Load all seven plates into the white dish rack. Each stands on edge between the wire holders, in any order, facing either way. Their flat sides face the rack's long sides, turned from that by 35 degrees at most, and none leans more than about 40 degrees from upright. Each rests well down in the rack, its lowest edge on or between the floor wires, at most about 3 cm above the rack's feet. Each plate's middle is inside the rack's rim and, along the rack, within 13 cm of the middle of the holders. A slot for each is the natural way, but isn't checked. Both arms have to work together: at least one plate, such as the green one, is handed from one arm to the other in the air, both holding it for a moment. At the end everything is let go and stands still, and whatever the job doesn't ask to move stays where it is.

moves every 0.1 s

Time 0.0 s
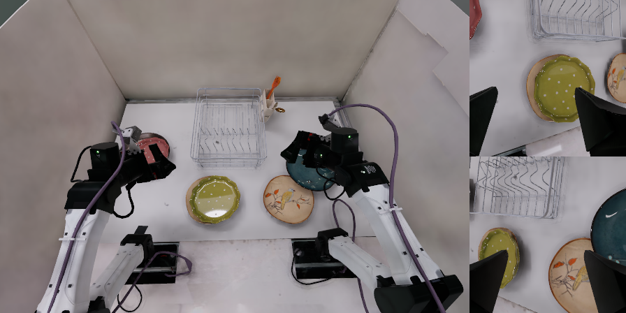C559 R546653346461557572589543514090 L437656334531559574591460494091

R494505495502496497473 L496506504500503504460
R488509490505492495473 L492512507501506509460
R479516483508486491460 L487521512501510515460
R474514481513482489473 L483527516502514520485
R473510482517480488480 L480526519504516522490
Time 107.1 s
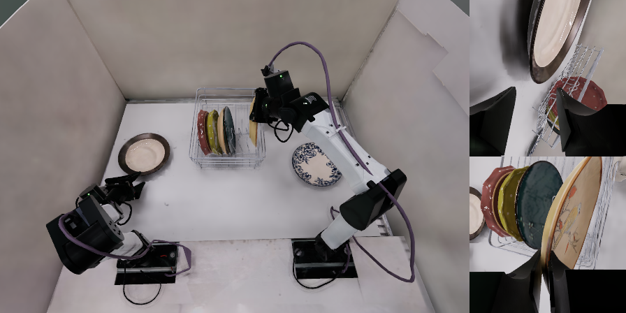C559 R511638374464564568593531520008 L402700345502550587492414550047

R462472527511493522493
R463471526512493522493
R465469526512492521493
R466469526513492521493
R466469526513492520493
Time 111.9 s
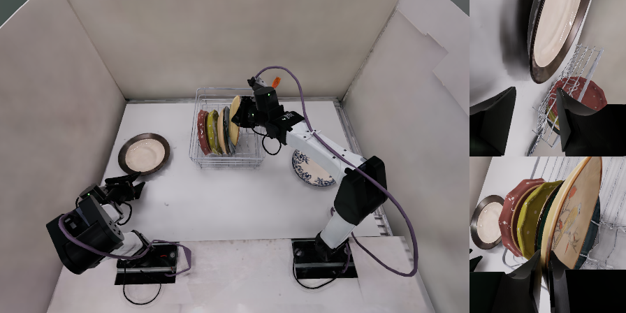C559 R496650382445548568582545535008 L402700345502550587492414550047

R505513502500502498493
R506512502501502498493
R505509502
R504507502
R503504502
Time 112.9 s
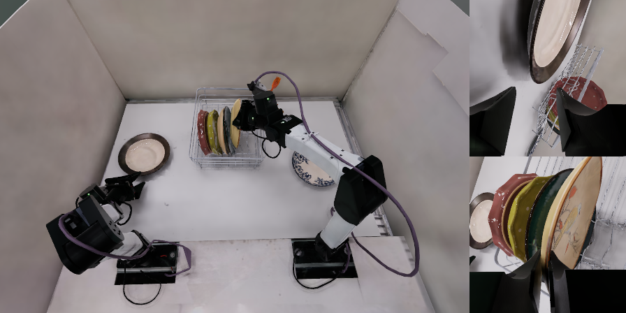C559 R497655382446549569584543534008 L402700345502550587492414550047

hold
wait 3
R504502500500500499493
R507504501501500498493
R509511501501500496493
R511515502501501495493
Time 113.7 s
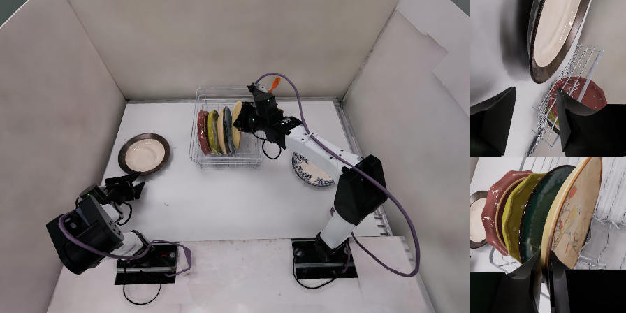C559 R498658382448551569585541534008 L402700345502550587492414550047

R508517502501501495493
R505517502502501494493
R502518503502501494493
R499520503502501493493
R497524503501501492493
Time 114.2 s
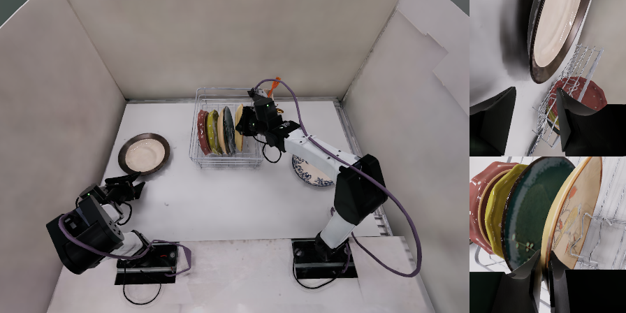C559 R499662382450552570586537534008 L402700345502550587492414550047

R495529502500500490493
R495531502499500491493
R496534502497500491493
R498532502496500493493
R498528501496500494493
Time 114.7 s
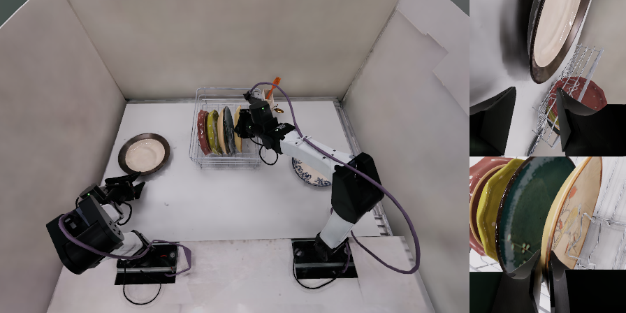C559 R498665382453553571588532535008 L402700345502550587492414550047

R498523500497500495515
R498520500497500495515
R499519500497500495514
R501526494493500494500
R506529489490500492500
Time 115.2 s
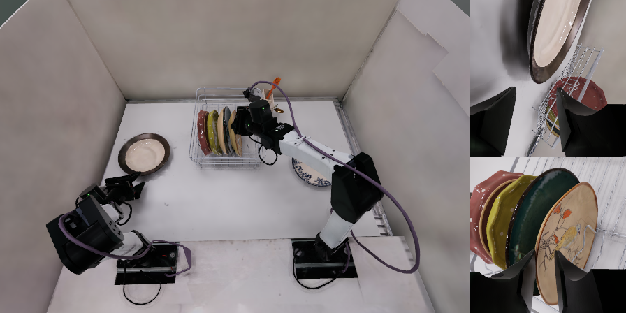C559 R496662384451547574587532537022 L402700345502550587492414550047

R509529485490500492500
R515524476489500492500
R521519468489500492500
R527517459489501487511
R531520455489501483511
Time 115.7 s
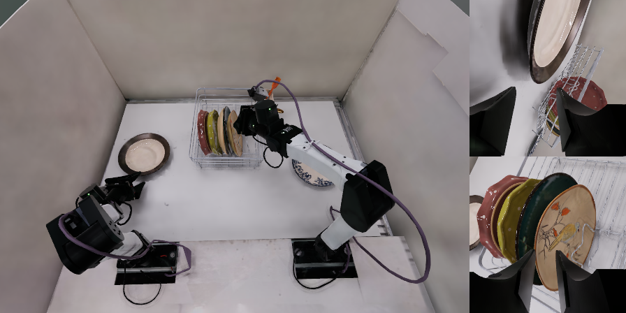C559 R500654380451543576587532538029 L402700345502550587492414550047

R535532453488501474516
R538546451486501467508
R532555461484501469506
R537562461484501466500
R532560469484501472500
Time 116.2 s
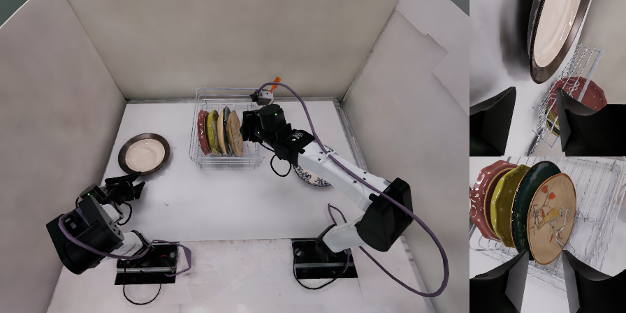C559 R508652370461548579592515537041 L402700345502550587492414550047

R538560463485502469500
R531552469486501474500
R537553465487501471500
R543555463487501468500
R538555467487501471500
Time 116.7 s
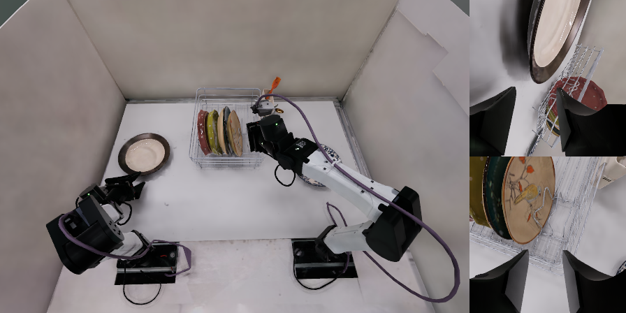C559 R515656365470553580594499535041 L402700345502550587492414550047

R532550471486501474500
R535550471487501473500
R543556467487501469500
R540554467487501471500
R536548471487501474500
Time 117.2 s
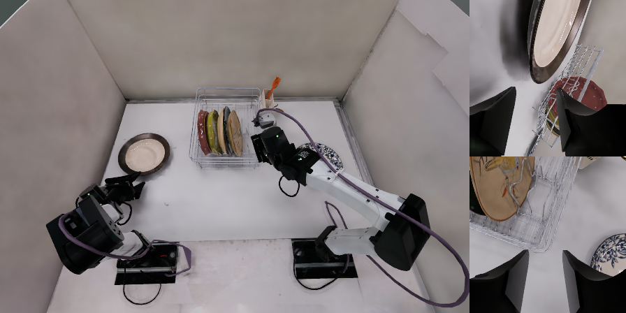C559 R524663359482557581592481534041 L402700345502550587492414550047

R538547472488501472500
R545554468488501468500
R540552469488500471500
R536546473488500474500
R538544475489501473500
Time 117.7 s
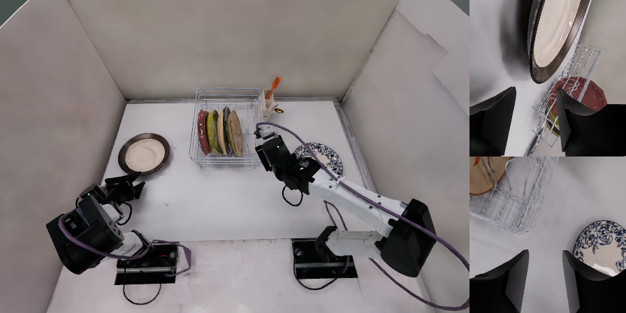C559 R531669354492558581588467533041 L402700345502550587492414550047

R545550472490501469500
R543550471490501470500
R546549472490501467500
R546546475492501467500
R542541477492501470500
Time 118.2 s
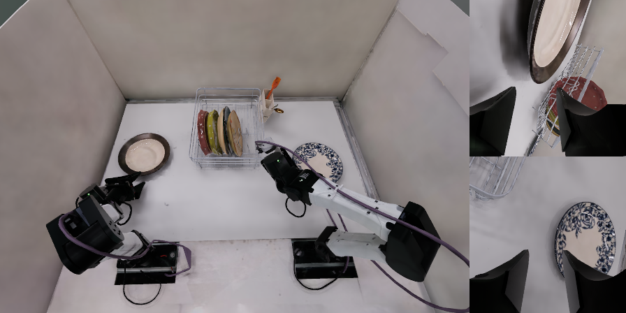C559 R541678350505558581580449532041 L402700345502550587492414550047

R545544476492501467500
R545542478493500466500
R539537480493500470500
R539537481492501469500
R536533483493501470500
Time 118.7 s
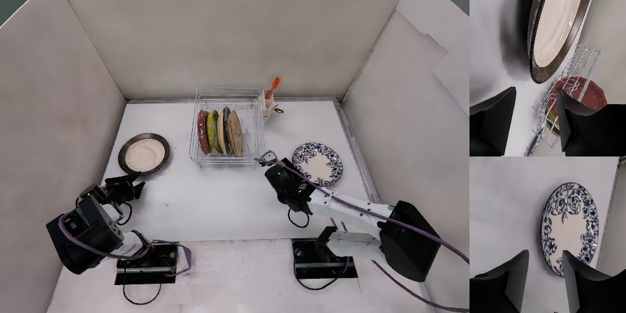C559 R551687346518553583566431530041 L402700345502550587492414550047

R536536482492501469500
R536538481490501468500
R532533483490501471500
R529528485491501473500
R527526484491500475500
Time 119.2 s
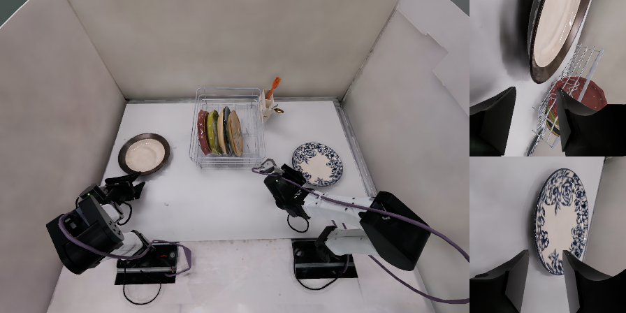C559 R557694346528547584552419528041 L402700345502550587492414550047

R526524484491500476500
R525523483490501478500
R524523483490501478500
R525524483489501478500
R525525482489501478500
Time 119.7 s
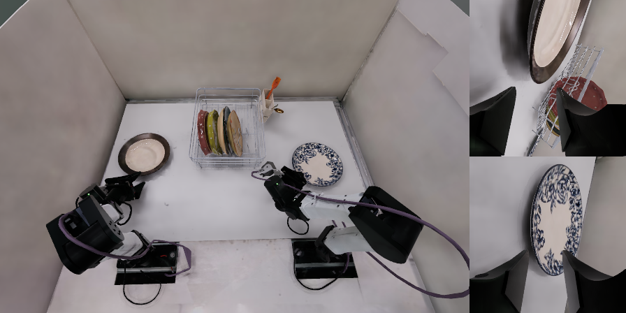C559 R559695346531543585546415526041 L402700345502550587492414550047

R523523482488501480500
R521520483488501482500
R520519483488501483500
R520519482488501483500
R521520482488502483500
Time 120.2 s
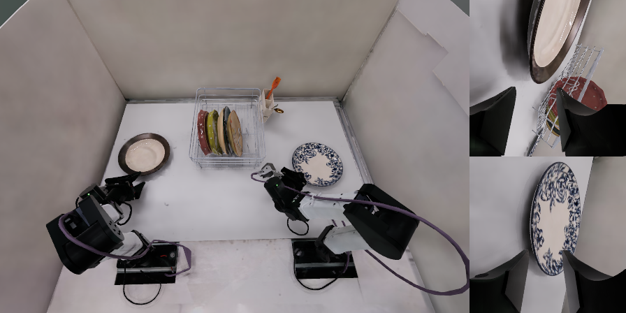C559 R561697346533542585542413526041 L402700345502550587492414550047

R519519482488502484500
R516514485489501487500
R512509488492500490500
R509505491494500494500
R507504493495500495500
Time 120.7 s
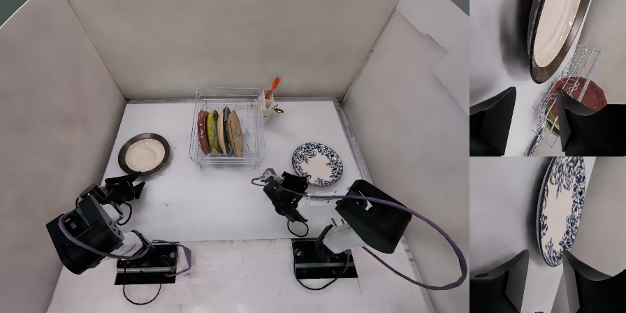C559 R564701342539544581533411532041 L402700345502550587492414550047

R504503495496500497500
R502501498
hold
hold
R498499502
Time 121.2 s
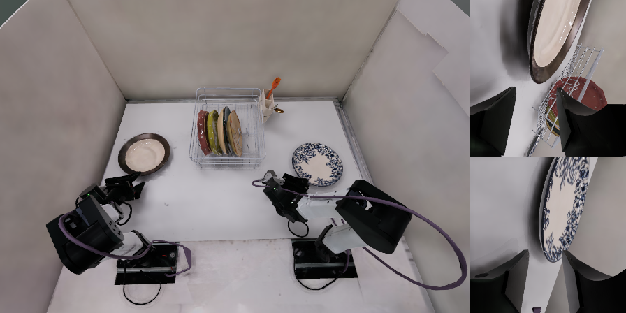C559 R566701341540545579530411536041 L402700345502550587492414550047

R497499502
R498499502
R497499502
R498499502
R498499502
R498499502
R501501505502500501500
R504504509
R508508514
R513513515
R515517516498498497500
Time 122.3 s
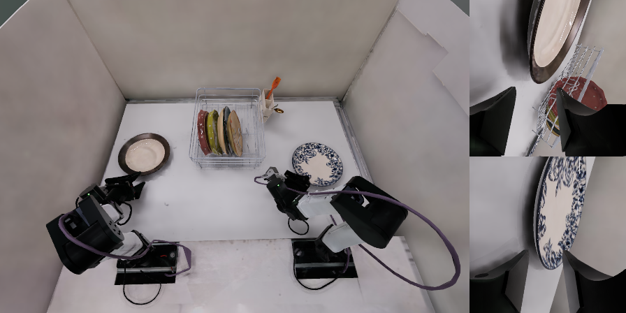C559 R568702345542544580532411532041 L402700345502550587492414550047

R512516518499497498500
R510513520499496499493
R509510520500496499493
R507507518500496500492
R505506514500495500500
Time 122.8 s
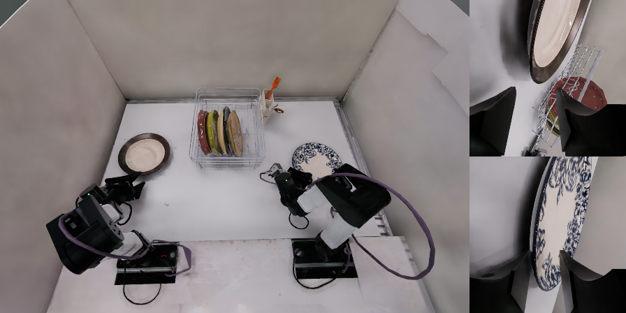C559 R573706351543543579531411532034 L402700345502550587492414550047

R502505509499495500492
R500504505499496499494
R499504501499497499500
R501503500
R501502500
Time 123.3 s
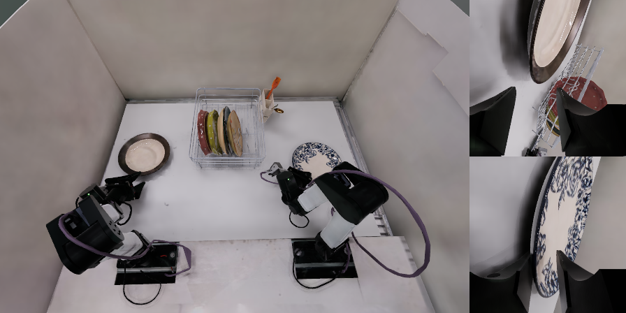C559 R573707353541544580531411533027 L402700345502550587492414550047

R501502500
R501502500499498499473
R501502500499499499473
R501501500499500499484
R501497501501501499494
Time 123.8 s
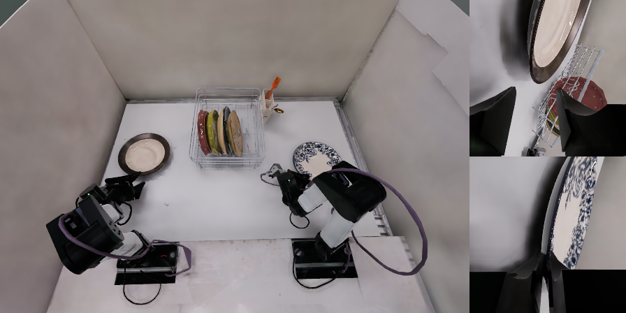C559 R573708352539545580530411535006 L402700345502550587492414550047

R501497501501501499494
R501498501501501499494
R501493501
R501489501
R500478501501501501494
R500468502
R494453505504500508494
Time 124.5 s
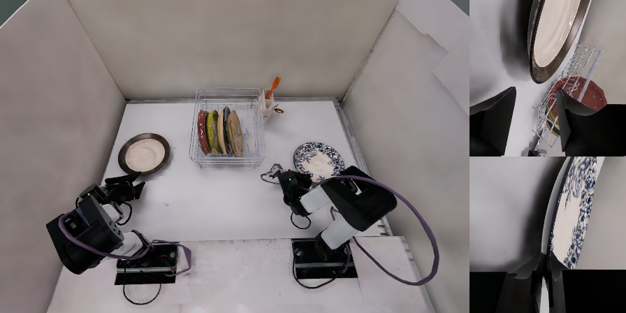C559 R573705351538547580530412538006 L402700345502550587492414550047

R489442510507500513494
R482433513508499520494
R478430513508498523494
R474430511506498526494
R472431509504498526494
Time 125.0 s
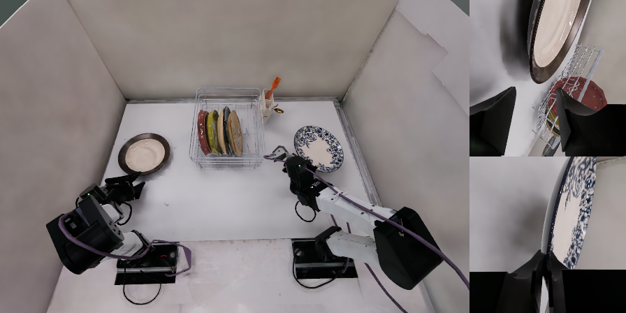C559 R568684355526546585547417530006 L402700345502550587492414550047

R469431508503498527494
R467428507503499528494
R464426506503499529494
R462423506503499530494
R457422507503499531494
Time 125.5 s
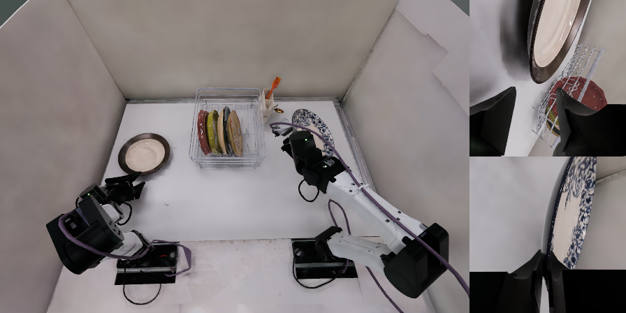C559 R557660359512551585569435530006 L402700345502550587492414550047

R453426508502499531494
R450434509499499531494
R449438509498499532494
R449443509497499532494
R448444510497500533494
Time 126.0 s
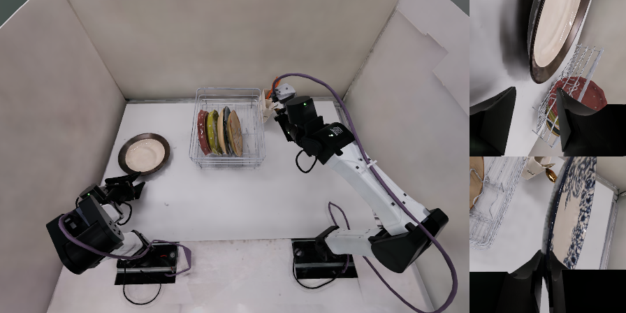C559 R540637365494556583588464530006 L402700345502550587492414550047

R448450511496500532494
R449455511496499532494
R460465507498499526494
R459469507497499527494
R457469510497499528494
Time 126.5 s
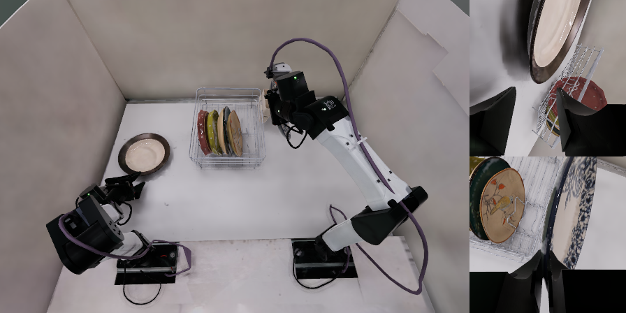C559 R526631371481561577595491530006 L402700345502550587492414550047

R452469516496499531494
R452471519498499532494
R461473514499499528494
R467474511500499525494
R472469513503500523494
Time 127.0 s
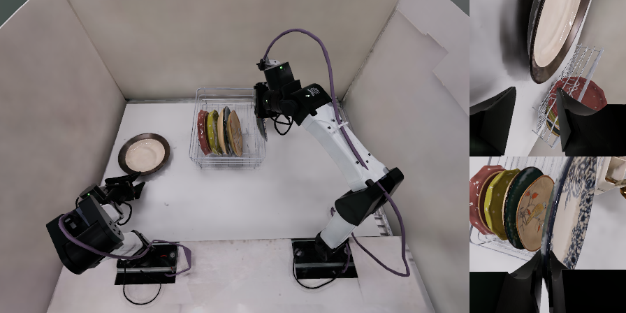C559 R514634376469565569595515528006 L402700345502550587492414550047

R474465513504500522494
R475464513506500521494
R476462513507499520494
R478462511508499519494
R479461511509498518494
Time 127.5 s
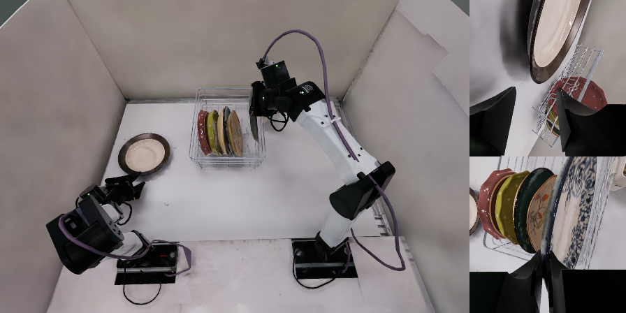C559 R510636378465566566594526524006 L402700345502550587492414550047

R479460512509498518494
R479460512509498517494
R480461512509498516494
R482460510510498515494
R484458508511498514494
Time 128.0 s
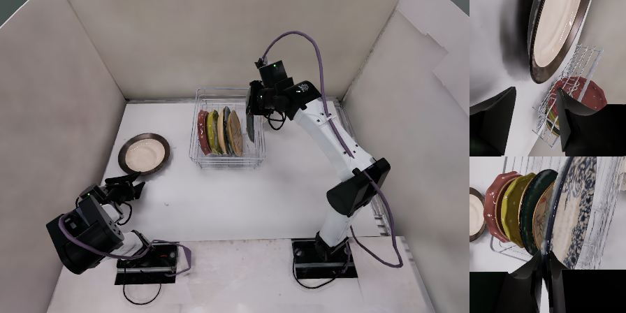C559 R508638380462566565593531522006 L402700345502550587492414550047

R486456507511498514494
R487456506511498513494
R487457506511498513494
R487457506511498512494
R488459505511498511494
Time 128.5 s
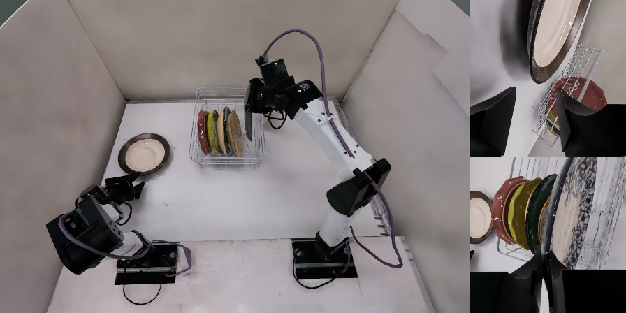C559 R507636381460564566591534523006 L402700345502550587492414550047

R491466504510498509494
R494476503507499506494
R498486499504499504494
R501490497
R502493497
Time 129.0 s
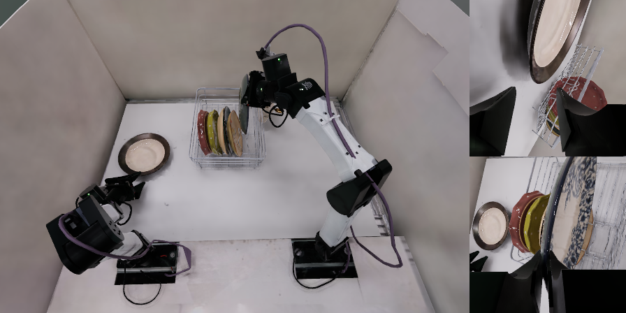C559 R504629383454556569588539527006 L402700345502550587492414550047

R503494497
R503495497
R502499498
R501502500
R501506501
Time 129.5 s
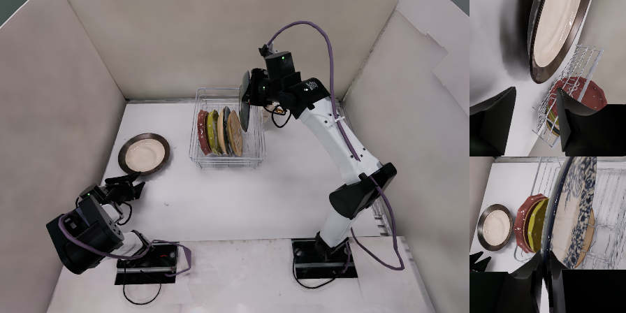C559 R504625382453553571587540528006 L402700345502550587492414550047

R501508502
R500508501
R500508501
R499508501
R499508501
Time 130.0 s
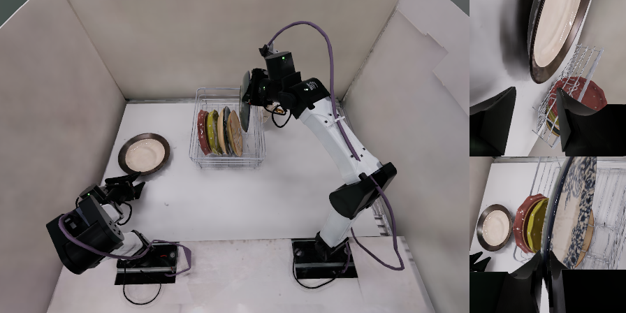C559 R504625382453553571587540528006 L402700345502550587492414550047

R499507501
R499505501
R499504501
R499503501
R499503501
R497505503502501499494
R494507506504502499494
R492512505504503499494
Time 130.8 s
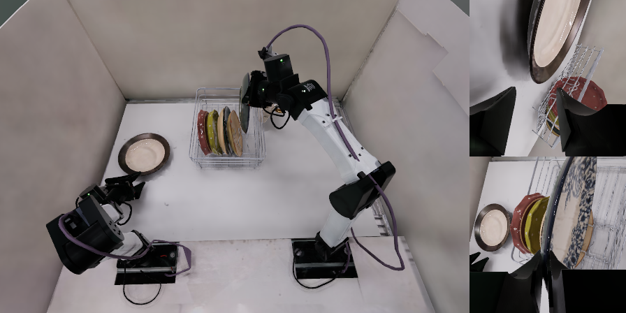C559 R504629383454554571588539527006 L402700345502550587492414550047

R490513503504503498494
R487510499505502499494
R486507498506501500494
R488506498506501501494
R492503498506502501494
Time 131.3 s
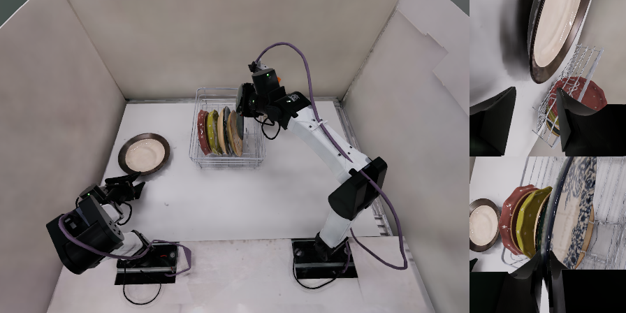C559 R500639383456557570589536527006 L402700345502550587492414550047

R497500499507502502494
R500497499507502502494
R501495498507502503494
R502493498507502503494
R502493498507501503494
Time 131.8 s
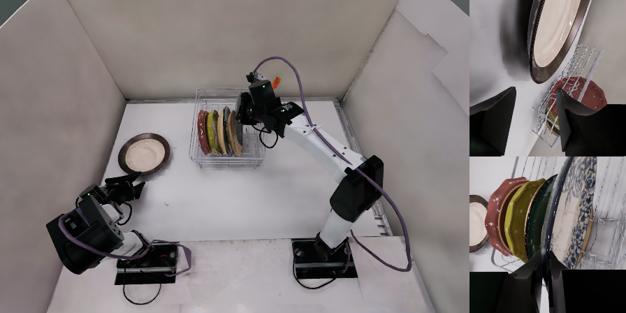C559 R499648382458557570590534526006 L402700345502550587492414550047

R502492498506501502494
R500490498506500502494
R501491498505500502494
R501492497504500502494
R502493496503500501494
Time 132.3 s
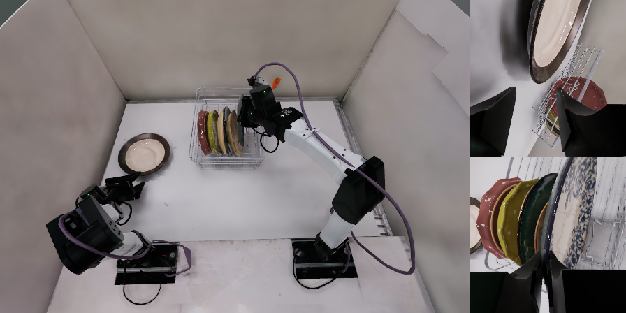C559 R501651383459556572591533525006 L402700345502550587492414550047

R502494496503500501494
R503495495
R504495495502500501494
R503490496503499501494
R502484497504499502494
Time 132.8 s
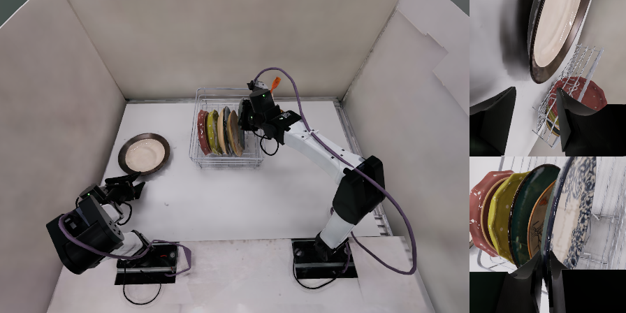C559 R501655382460558571591532525006 L402700345502550587492414550047

R501483498504499502494
R500483497504499503494
R500483497504499502494
R500483497504499502494
R500483497504499502494
R501487499503500502494
R501494500
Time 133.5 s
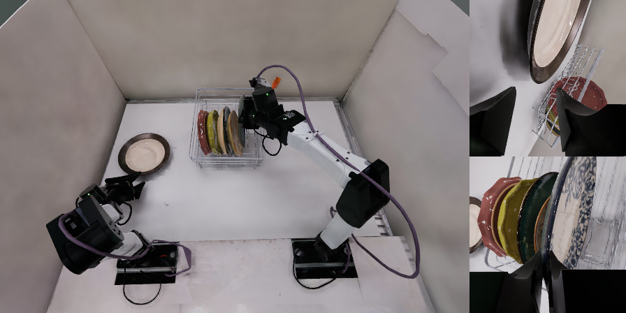C559 R502650381458554574590534527006 L402700345502550587492414550047

hold
R500506500
R500507500
R500507500
R500506501
R500506501
R500506501
R500506500
R500506500
R503509502499500497494 L498502504501500501500
R507512503500501496494 L495503508
R507519503500501494494 L493506515
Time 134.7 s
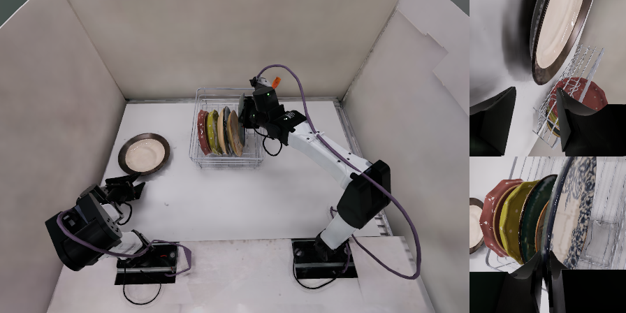C559 R502651381458554574590533527006 L402702345503551586491414551047

R505524502500501493494 L492506521502500502500
R502524503501501492494 L491503527504500503500
R500523506502501493494 L489501529505499504500
R498523507503502492494 L489502529505498504490
R496526506502502492494 L489502528505497504490
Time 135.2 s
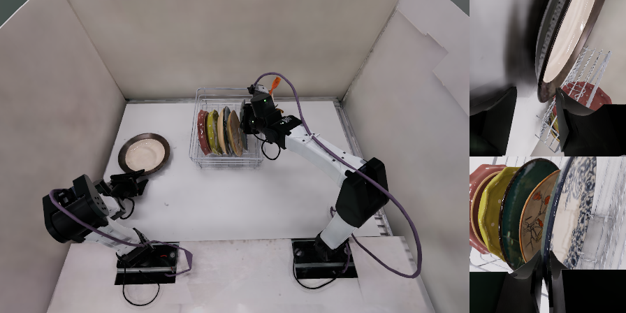C559 R503658381462557573592528527006 L402706351506552585492415552045

R494528504502501491494 L490501524504497503487
R492527503501501491494 L490499520504497503493
R493523503501501493494 L491499513503497503490
R494519502501501494494 L493498509503497502494
R496512502502501496494 L494497507503498502492
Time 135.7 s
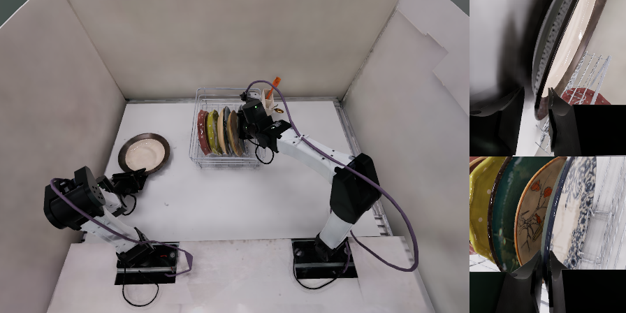C559 R500665380465560572594520528006 L400709356504550586493414550027

R499512503501502496494 L495497506502498501495
R500511503500501496515 L496497505502499501475
R500510503500501497515 L496497505501499501477
R500510502499501497514 L496498505501499501487
R504516497496502494500 L496496505
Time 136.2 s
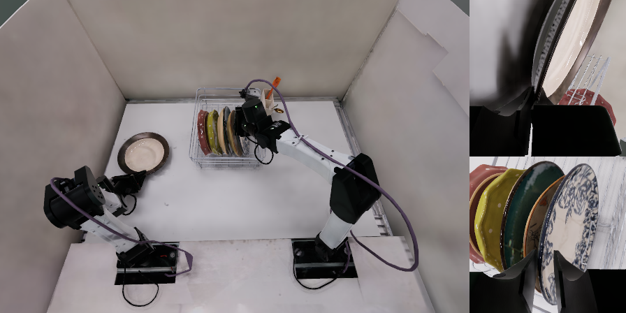C559 R498662383464554576593522529020 L400709356503550586493414550006

R508520490493502493500 L496496505
R510519485492501492500 L497496504
R513513475492501493500 L498496504
R517507466492501493500 L498496503
R522498457493499489512 L498492503
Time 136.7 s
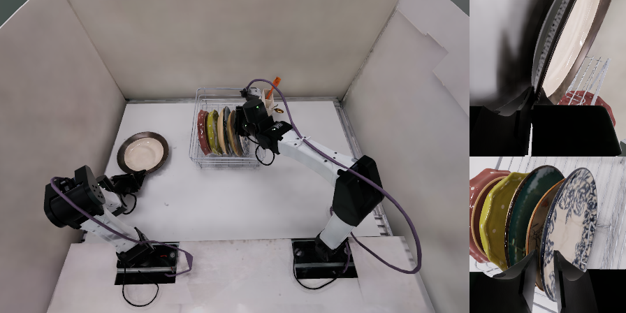C559 R499658381463551578593522530022 L399709357502550586493414550006

R525495451493497486512 L499487502
R523505460492498485509 L499487502
R525511457493495479513 L502476500503501500496
R526513455494493473513 L504464500505502500496
R527514449495491470509 L510452499508506498496
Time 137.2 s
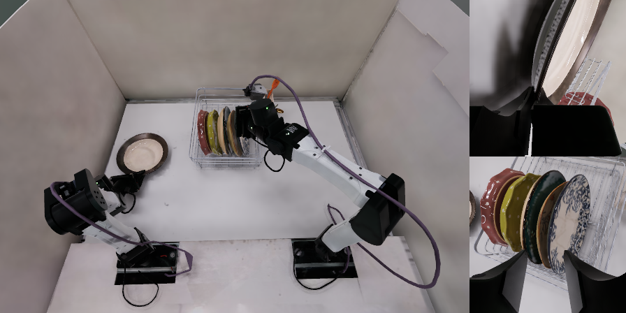C559 R502646372462547579592515535044 L399708356502554584491416554006

R528509446496491470500 L516441499512510497496
R529509450497492472500 L519437500515513496496
R531514451496493472500 L528436498516518494496
R530519451496494472500 L532435496517520493496
R530522450496494471500 L534435493517522492496
